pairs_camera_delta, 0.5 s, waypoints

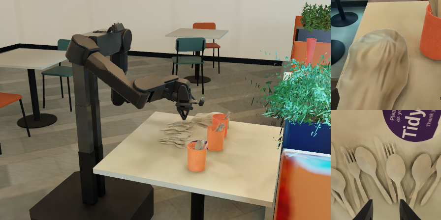R 101 36 1947, 4 92 40, -26 40 -88, 26. L 162 -29 2166, 88 45 -13, -31 35 -88, 99. Camera 833, 0 -94 -34

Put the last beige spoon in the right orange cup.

R: position x=-69 y=+68 z=-35 rotation rx=+1.0 ry=-1.4 rz=+17.7 grip=+1
